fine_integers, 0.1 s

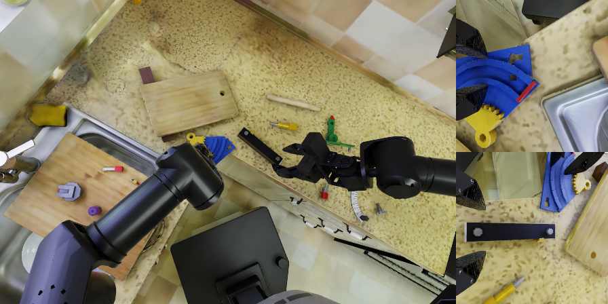R 387 -229 64, 44 26 -86, 51 -86 0, 61. L 465 -6 20, 7 -25 -97, 96 27 0, 38. Camera 363 79 799, 13 -20 -97, -36 -92 14
38672,-22881,6387,-27970,-7658,-7617,6072,46521,-636,1982,17697,23223,-2312,3779

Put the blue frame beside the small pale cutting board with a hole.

38683,-22902,6401,-27958,-7672,-7618,6156,46535,-686,1923,17720,23210,-2314,5522
